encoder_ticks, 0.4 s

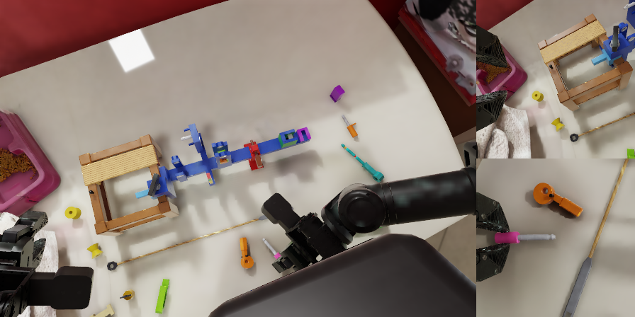R joints -28 -47 86 -116 -105 33 -53, 101 -65 30, -11 24 -97, 37 -89 -26, 15. L joints -86 111 -110 -153 -33 23 -58, 309 355 297, 42 5 -91, -81 46 -35, 32. Camera 168 29 942, 23 -8 -97, -33 -94 0
1732,1517,3023,731,851,2420,1445,15,1064,3313,793,305,1670,2312,1384,32

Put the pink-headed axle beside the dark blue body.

1721,1494,3009,677,816,2423,1409,0,1064,3313,793,305,1670,2312,1384,32
